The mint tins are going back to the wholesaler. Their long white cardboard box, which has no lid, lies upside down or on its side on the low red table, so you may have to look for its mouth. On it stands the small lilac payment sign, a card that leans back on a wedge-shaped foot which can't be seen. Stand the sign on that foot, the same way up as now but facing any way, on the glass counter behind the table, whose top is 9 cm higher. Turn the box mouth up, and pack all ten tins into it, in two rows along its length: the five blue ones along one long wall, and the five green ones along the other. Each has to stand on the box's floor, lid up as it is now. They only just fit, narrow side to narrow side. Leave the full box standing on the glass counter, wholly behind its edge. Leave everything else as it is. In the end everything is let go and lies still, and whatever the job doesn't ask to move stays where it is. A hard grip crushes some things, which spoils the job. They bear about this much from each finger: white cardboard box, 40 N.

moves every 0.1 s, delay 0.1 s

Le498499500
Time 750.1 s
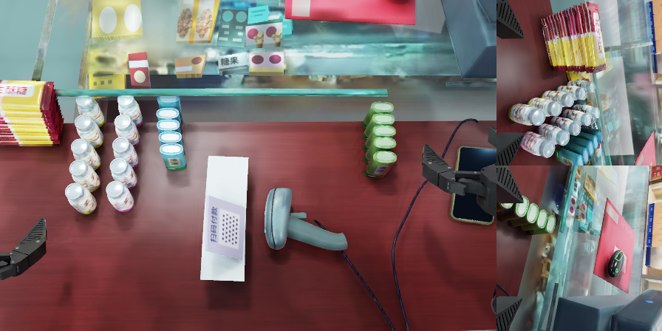C569 R591683335479558579597499526108e586677213 L420689306522559578596500473108e419671178

L499500500500501501500e494497500
L497499500499503503500e487494501
L495499501498505504500e480491502
L495498501498506505500e474487503
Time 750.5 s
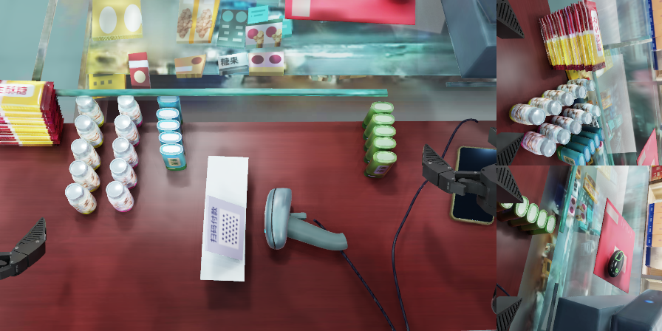C569 R591683335479558579597499526108e586677213 L420688306524560576595502468108e414668179

L494498501498506506500e470483503
L494497502498508507500e466479505
L495496503497509508500e462475508
L496494504497510508500e460471512
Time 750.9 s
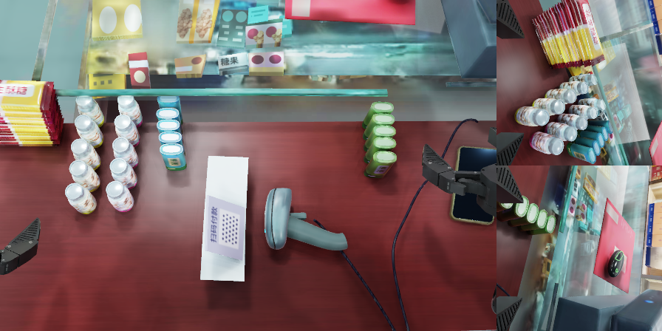C569 R591683335479558579597499526108e586677213 L419687307527565571590510457108e401660182

L498492505497511509500e460466516
L500492506496512509500e460462520
L504491507496513509500e462459525
L507490508496513509500e465456529
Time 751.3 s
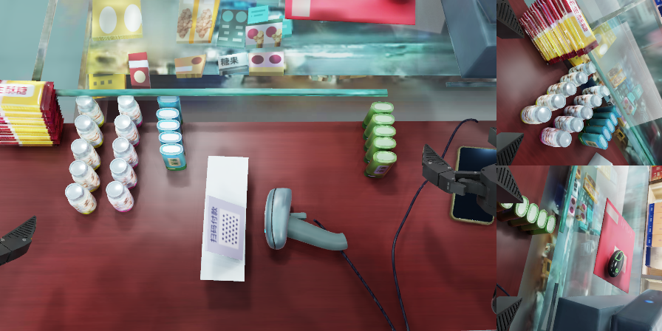C569 R591683335479558579597499526108e586677213 L420683310530572562579517441108e385645190

L512490508495514509500e469453534
L517489509495514509500e474451539
L522489510496514508500e480451542
L527490509495515508500e487451545
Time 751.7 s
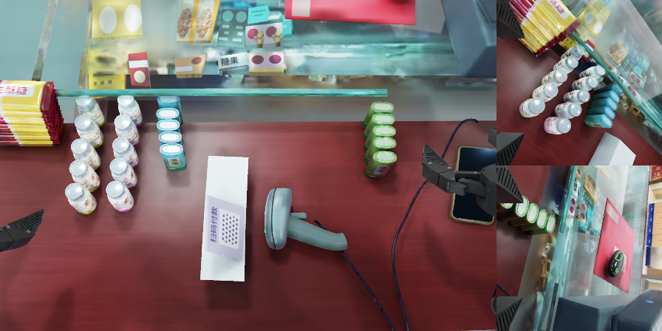C569 R591683335479558579597499526108e586677213 L428679313533580551563521425108e374626206

L532492507494515507500e493452549
L537493506495515506500e500454550
L541495503495515506500e507458550
L545498499494515505500e513461551
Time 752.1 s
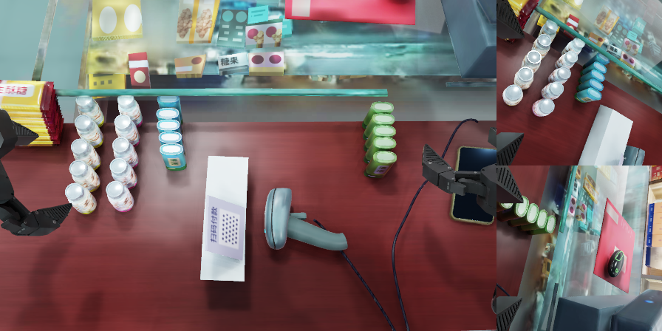C569 R591683335479558579597499526108e586677213 L444676314536586536543519412108e374607226

L547499496494515505500e518464550
L548501494494514505500e523469548
L549502490494513503500e526473545
L548503488495512502500e528477541
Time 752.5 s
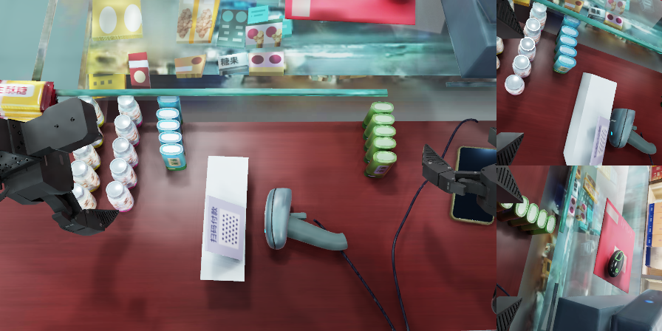C569 R591683335479558579597499526108e586677213 L465676311536591520523512403108e382593245

L545504486495511503500e530481537
L543505483495511503500e531485534
L541505483495510502500e530488530
L535505483495508501500e527491524
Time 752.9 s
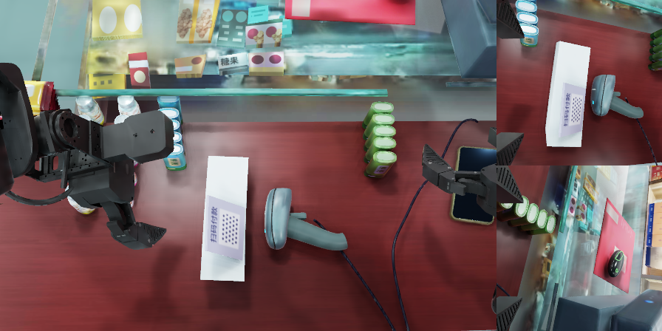C569 R591683335479558579597499526108e586677213 L482678304535594507507505400108e394586259

L530504485496507501500e523493519
L524503487497505500500e519495515
L518502490498504500500e514497510
L509502495e508499506
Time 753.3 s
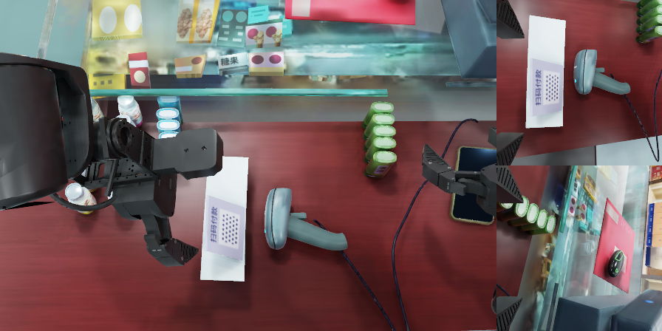C569 R591683335479558579597499526108e586677213 L492680298534594500499500400108e402584266

L504500498e503500502
hold
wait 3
L503511501
L506523501500499500500
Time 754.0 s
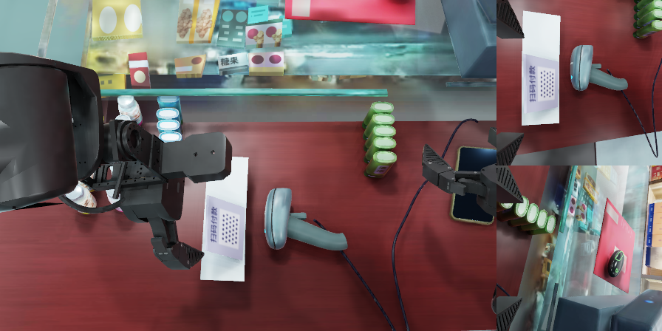C569 R591683335479558579597499526108e586677213 L494681298534594500499500400108e404585268

L507527499
L507526498
L504515500
L503513499
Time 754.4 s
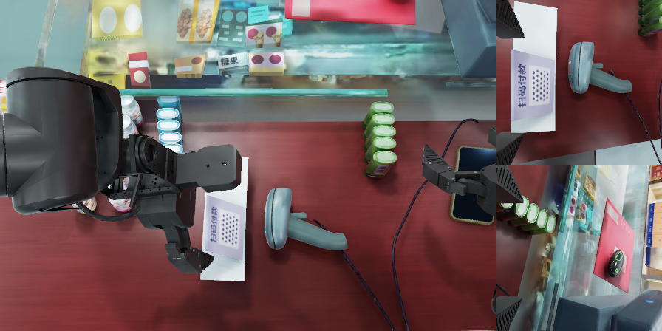C569 R591683335479558579597499526108e586677213 L497690297534594499499500400108e407589271

L504514501
L504515499
L502509500
L502507500
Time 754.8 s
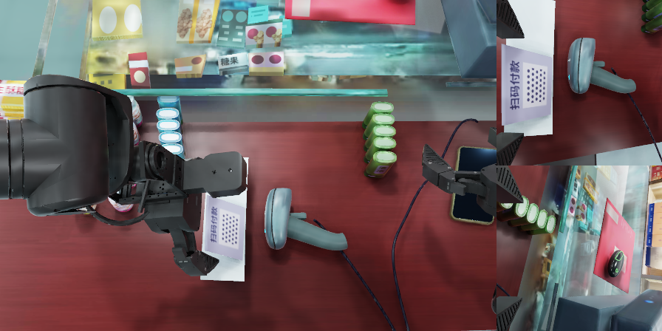C569 R591683335479558579597499526108e586677213 L498695297534594499499500400108e408591273

L502507500
L502508499
L502508500
L502508500
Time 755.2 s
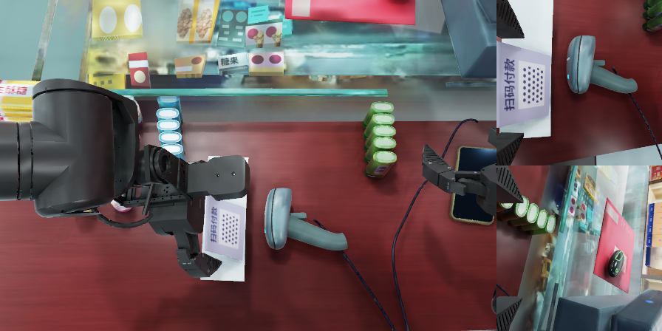C569 R591683335479558579597499526108e586677213 L499697297534594500499500400108e409593274

L502507500
L501506500
L500503501500499500469
L500502500500499500469
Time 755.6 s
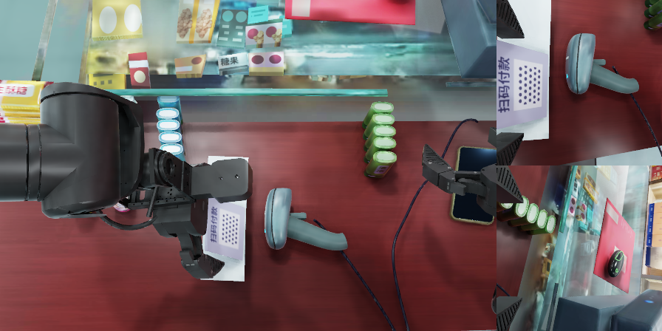C569 R591683335479558579597499526108e586677213 L500699298534594500500500400105e410594275

L500501500500500500474
L499501500500500500487
L499501500500500500490
L499501500500500500490
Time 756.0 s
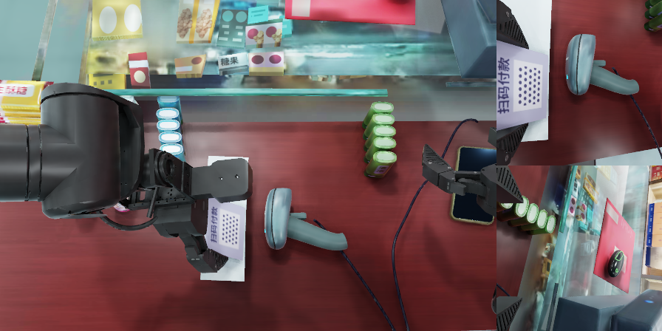C569 R591683335479558579597499526108e586677213 L500699298535594500500500400088e410593274

L499501500500500500490
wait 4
L497489504
L495477509
L491467519501496500490
L489463526501493500490
L488468530501492499490
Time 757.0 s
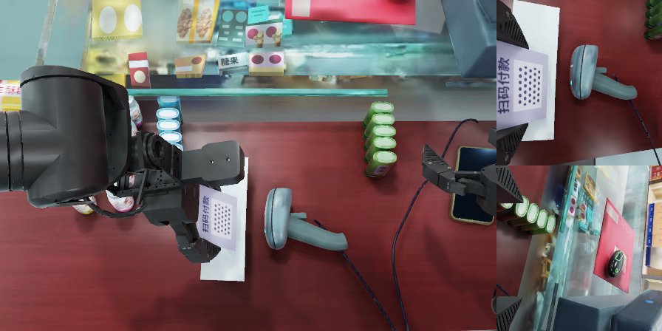C569 R591683335479558579597499526108e586677213 L495690303533594500505499400088e408589272

L488473530501492499490
L485479529501493500490
L486480530502494499490
L485483531501493499490
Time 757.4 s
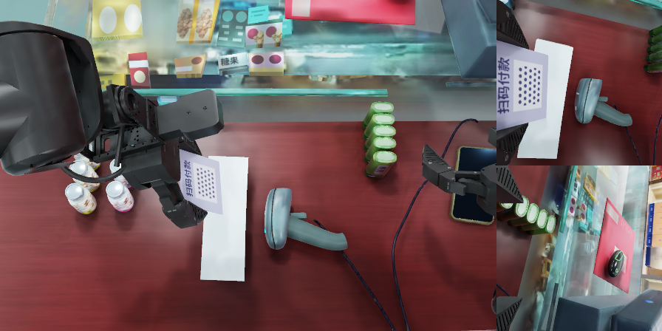C569 R591683335479558579597499526108e586677213 L489682314534594504514499401088e406586270

L484486531501493500490
L483489532501494500490
L483490531500494500490
L483491531500494500490
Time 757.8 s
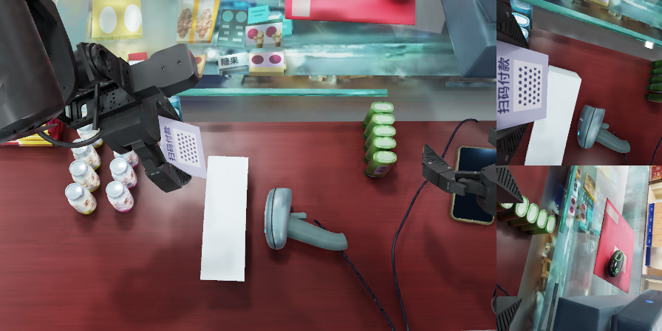C569 R591683335479558579597499526108e586677213 L482678326533594507524499403088e405585269

L483492532501494499490
L483494532501494499490
L483497531500494500490
L484498531500494500490
